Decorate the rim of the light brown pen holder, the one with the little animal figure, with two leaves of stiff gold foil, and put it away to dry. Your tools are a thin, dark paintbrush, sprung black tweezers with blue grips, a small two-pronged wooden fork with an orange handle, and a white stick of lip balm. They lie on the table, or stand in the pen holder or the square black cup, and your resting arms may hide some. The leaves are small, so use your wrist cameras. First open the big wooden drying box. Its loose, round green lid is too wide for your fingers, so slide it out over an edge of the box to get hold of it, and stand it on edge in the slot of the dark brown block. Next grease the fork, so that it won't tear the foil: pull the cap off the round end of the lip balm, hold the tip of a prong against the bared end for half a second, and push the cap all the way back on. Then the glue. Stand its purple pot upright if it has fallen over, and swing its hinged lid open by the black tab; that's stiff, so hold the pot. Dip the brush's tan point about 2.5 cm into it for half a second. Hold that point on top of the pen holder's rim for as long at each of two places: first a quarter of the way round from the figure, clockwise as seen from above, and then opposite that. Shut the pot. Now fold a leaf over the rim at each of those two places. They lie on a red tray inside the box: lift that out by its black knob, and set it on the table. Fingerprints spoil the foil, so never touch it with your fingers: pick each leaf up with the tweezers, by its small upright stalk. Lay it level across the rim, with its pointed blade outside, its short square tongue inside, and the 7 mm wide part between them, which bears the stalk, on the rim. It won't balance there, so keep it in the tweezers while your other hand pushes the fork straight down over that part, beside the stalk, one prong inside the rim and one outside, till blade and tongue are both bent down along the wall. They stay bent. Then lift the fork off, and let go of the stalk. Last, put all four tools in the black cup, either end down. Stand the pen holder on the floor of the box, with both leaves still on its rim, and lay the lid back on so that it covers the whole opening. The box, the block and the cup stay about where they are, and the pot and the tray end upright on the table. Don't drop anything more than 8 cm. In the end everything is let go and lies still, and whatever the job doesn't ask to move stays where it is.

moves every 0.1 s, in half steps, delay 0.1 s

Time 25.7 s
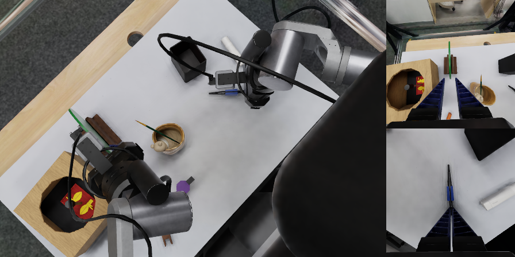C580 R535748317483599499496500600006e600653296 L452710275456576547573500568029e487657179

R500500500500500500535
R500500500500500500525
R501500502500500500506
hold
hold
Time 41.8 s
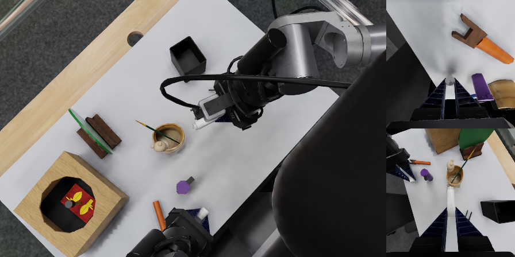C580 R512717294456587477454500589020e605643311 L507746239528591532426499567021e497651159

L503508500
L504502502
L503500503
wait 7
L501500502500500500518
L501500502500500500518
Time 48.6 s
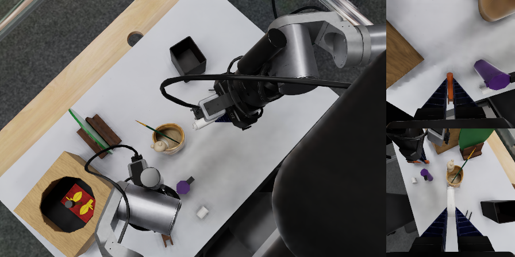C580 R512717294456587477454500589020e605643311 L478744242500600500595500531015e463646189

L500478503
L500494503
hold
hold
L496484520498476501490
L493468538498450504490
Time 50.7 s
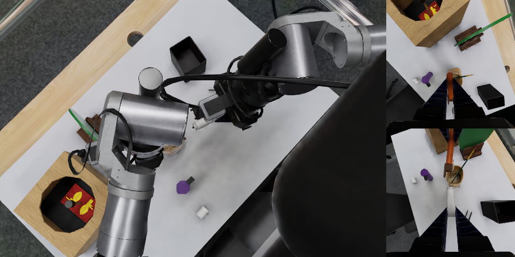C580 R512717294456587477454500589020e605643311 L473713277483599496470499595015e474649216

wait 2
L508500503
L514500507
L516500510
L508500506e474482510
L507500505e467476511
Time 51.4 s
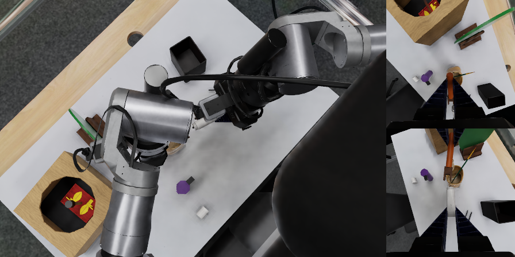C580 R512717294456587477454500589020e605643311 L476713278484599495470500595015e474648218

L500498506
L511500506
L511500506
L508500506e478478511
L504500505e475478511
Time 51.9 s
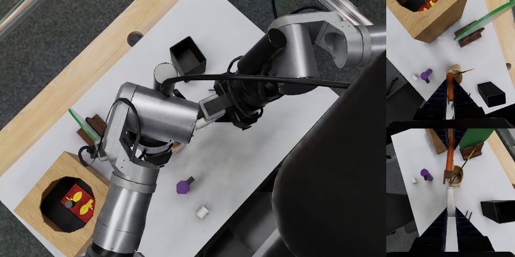C580 R512717294456587477454500589020e605643311 L478713279484599495470500595015e471646219

L497498503
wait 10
L503500503
L504500505
L503500503
Le488488505
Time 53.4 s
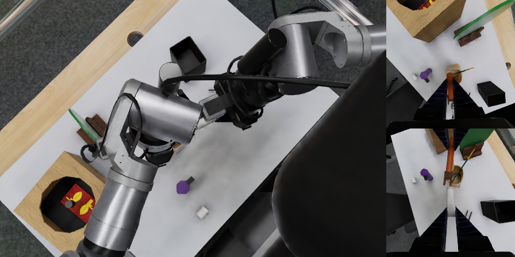C580 R512717295456587477454500589020e605643311 L478713279483598495470500595015e468643221

Le488488505
hold
hold
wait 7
L489500494
L475500487
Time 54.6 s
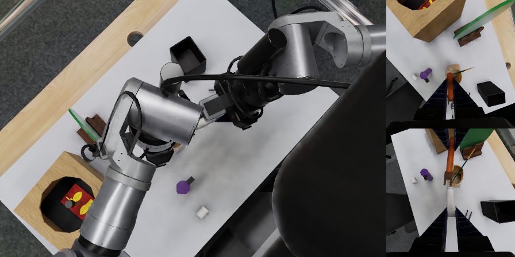C580 R512717295456587477454500589020e605643311 L478713279484599495470500595015e466641221

L466500482
L464500481e464476483
L482518458504476499490e467492457
L490532434508452501490
L508544418509444495490
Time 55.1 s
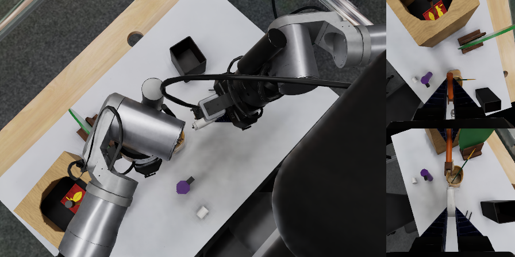C580 R512717294456586477454500589020e605643311 L472715273485599496458497591015e461640213

L508542421509444495490
L505542421508444493490
L507540422508442493490
L505540421506442495490
L508540421505444493490
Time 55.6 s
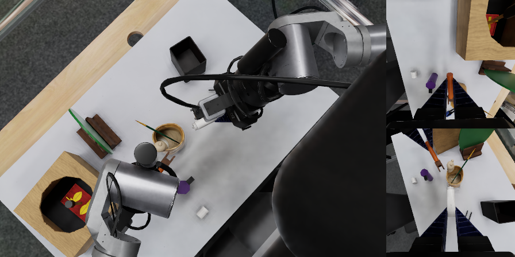C580 R512717294456586477454500589020e605643311 L474725255491600498420494560015e464647192

L504542419503442495490
L504544422503442495490
L503556436502442493490
L501566449502442493490
L499558469500468497490
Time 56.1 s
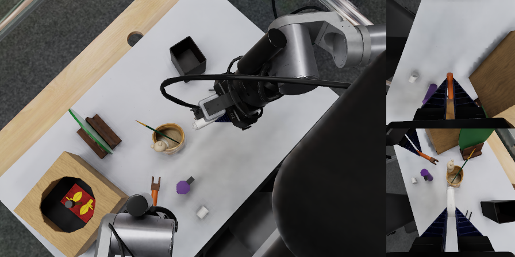C580 R512717294456587477454500589020e605643311 L476739237499600501400499505015e474649172

L498546483497492500490
L496528495
L495518494
L496508495e511506501
L496504495e510504499
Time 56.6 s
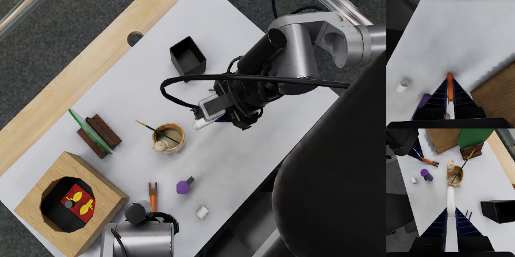C580 R512717294456587477454500589020e605643311 L476747235500600501400500496015e479651171

L496502493
L496502493
L496500493
L496500493
L496500493
L496500493
L496500493
L497500497
hold
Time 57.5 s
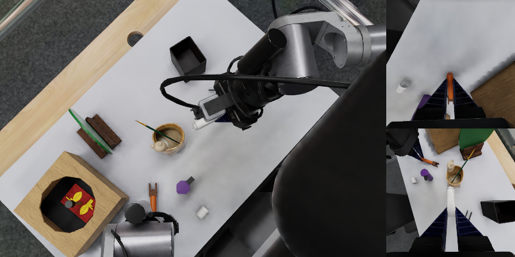C580 R512717294456587477454500589020e605643311 L476747235500600500400500496015e480652171

hold
hold
L499500498500500500522
L500500500500500500522
L500500500500500500517
hold
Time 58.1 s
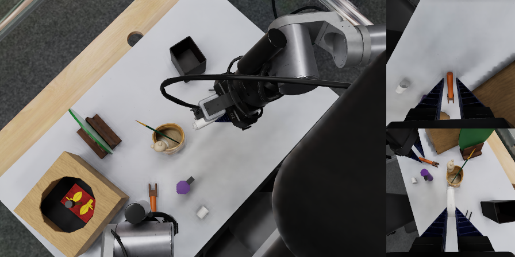C580 R512717294456587477454500589020e605643311 L476747234500600500400500496033e480652171

hold
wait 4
L500470500
L500440500
L529456509512522492505
L562486513521546484505
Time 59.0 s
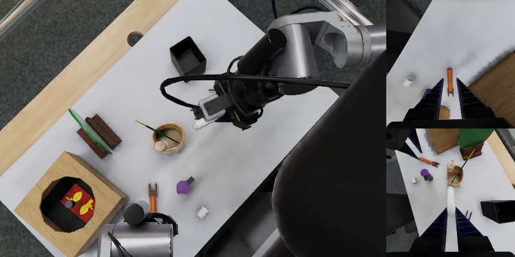C580 R512717294456587477454500589020e605643311 L477740235501600502400501499036e479650168

L575498506524552485500
L573496511525550486500e505486469
L576496508526550488500e508488472
L574496509530548489500
L573496508532548491500
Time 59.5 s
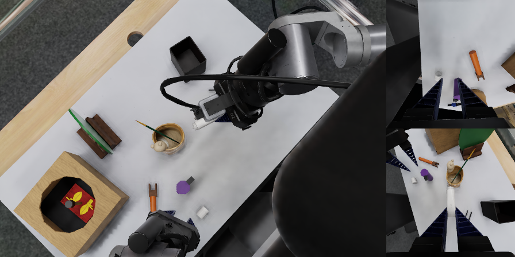C580 R512717294456587477454500589020e605643311 L496739238518596521412507547039e478646161

L573498508532546494500
L541502501517526498500
L510502496503506500500
hold
hold
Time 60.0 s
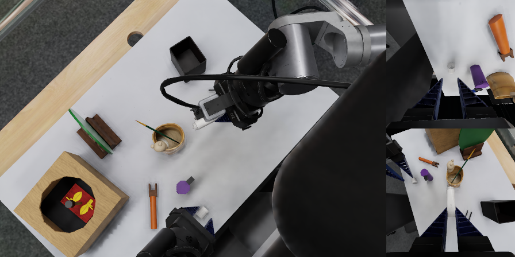C580 R512717294456587477454500589020e605643311 L507738239528591531426500568039e476644159

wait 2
L498516501
L498530501
L502538499
L502540499
L502532499
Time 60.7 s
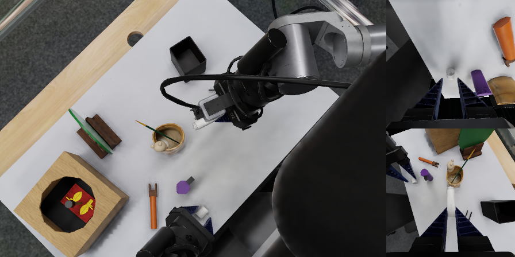C580 R512717294456587477454500589020e605643311 L507744240528591531427499568039e477645160

L499522498
L500512500
L500504500
L503500500502500499461
L501500502502500499461
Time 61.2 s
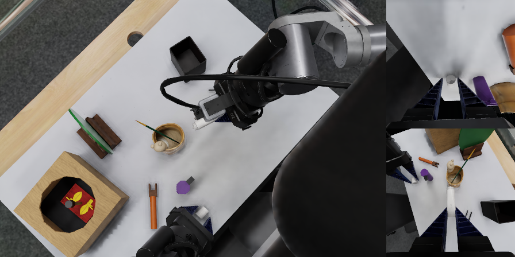C580 R512717294456587477454500589020e605643311 L507747240528591531427499568033e477647162

L500502497499498498475
L500502497497500500479
L500502497498500501479
L500502497500500500479
hold
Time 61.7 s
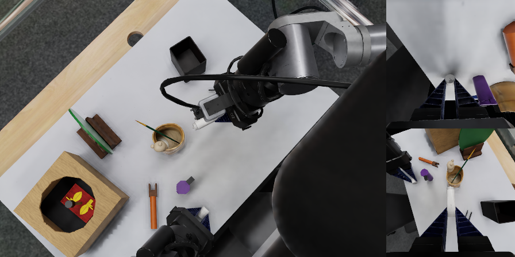C580 R512717294456587477454500589020e605643311 L507747240528591532427499568022e477646162

L499502496
L497478497
L499452498
L501464502
L503488500e509500492
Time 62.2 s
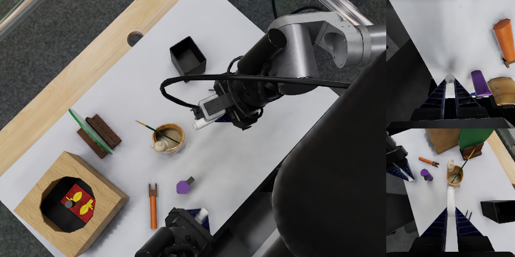C580 R512717294456587477454500589020e605643311 L507742240529590531427500568022e476645160

Le512504495
hold
hold
hold
L499458511500508500490
L494416524498516501490
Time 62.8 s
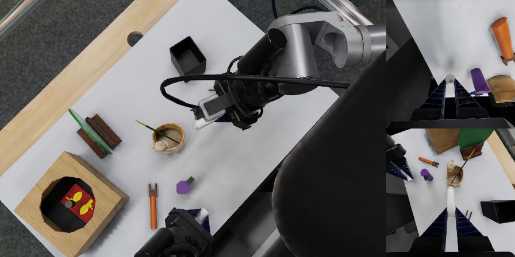C580 R512717294456587477454500589020e605643311 L507740239529591531427500569022e476645160

L478422567501518502490
L474448595503518500490
L464464608503518503490e471524600
L462472605500520503490e476520606
L463472607500518500490
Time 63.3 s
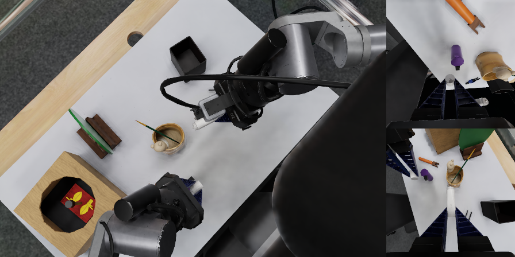C580 R512717294456587477454500589020e605643311 L502725258534591525440500580022e467646176

L460472606501516502490
L463474604501518502490
L463474604500518500490
L473486561498508501490
L486496517
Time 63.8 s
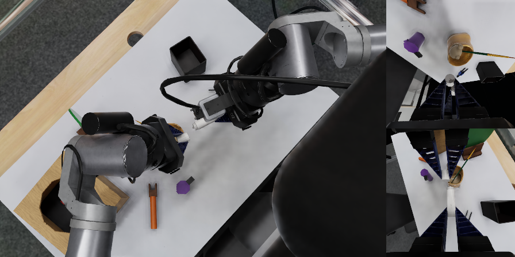C580 R512717294456587477454500589020e605643311 L495718283538590520454500589022e463645203

L499504496
hold
hold
L510502505
L519502510
L523500511
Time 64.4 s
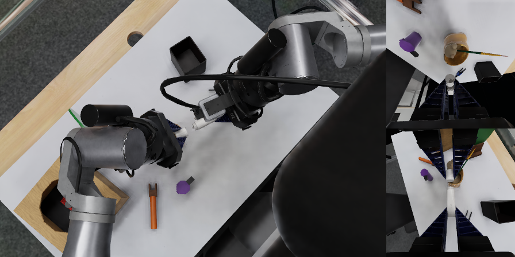C580 R512717295456587477454500589020e605643311 L495718286537591520454500589022e463645206

R496498498 L523500511
R495498497 L521502508
R497498497 L517502507
R497498497 L517502507
R497498497 L517502507
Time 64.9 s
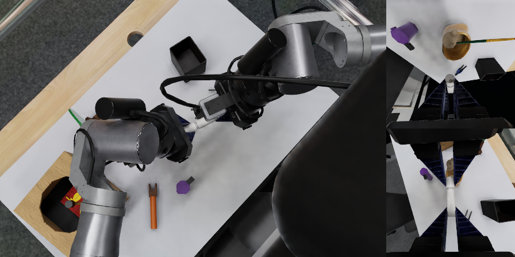C580 R512718295456587477454500589020e605643311 L499718288537591520454500589022e465645209

R496496495 L517500507
R493496495 L515498505
R492494494 L517498507
R492494494 L518498508
R490494495 L522496510
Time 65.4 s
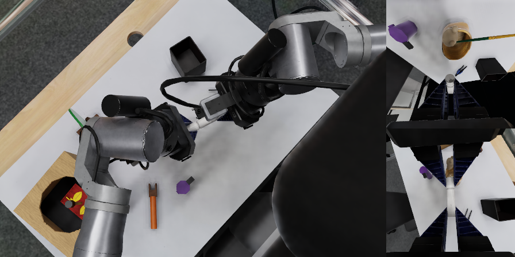C580 R513718295457587477454500589020e605643311 L501718289536591519454500589022e466646210

R489494494 L522496510
R488492492 L521494508
R489492494 L517494507
R489492494 L517494507
R489492494 L515494505
R489492494 L515494505
R489492494 L515494505
R489492494 L517494507
R489492494 L515494505
R489492494 L515494505
R489492494 L515494505
R489492494 L507494502
R489492494 L500494497
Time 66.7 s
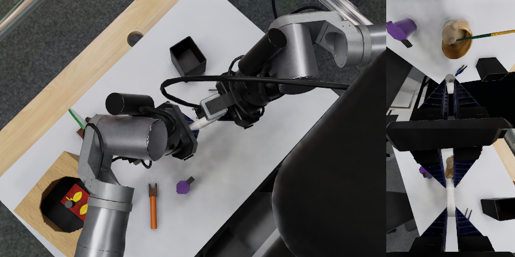C580 R513718295457588477454500589020e605643311 L502719289536591519454500589022e466646211

R489492494 L493496495
R492494497 L489498494
R496498498 L492500497
L496500498
hold
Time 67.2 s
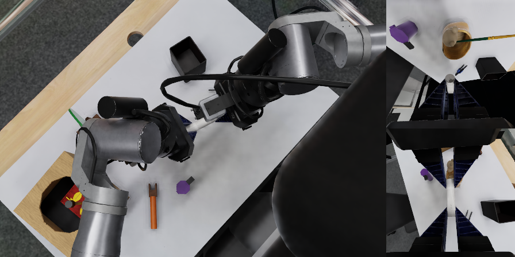C580 R512717294456587477454500589020e605643311 L500718288537591519454500589022e465645209

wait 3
L499502498500500500525
L499502498500500500525
L500500500500500500520
L498500501500500500505
hold
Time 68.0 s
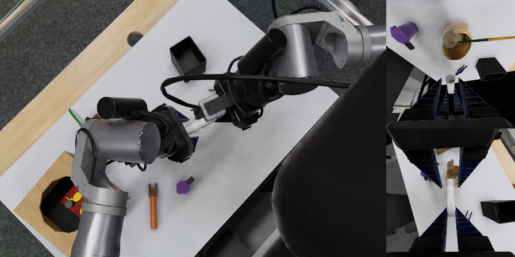C580 R512717294455586477454500589020e605643311 L500718288537591519454500589045e465645209

hold
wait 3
L493478498
L485458492
L479450492
L481450490
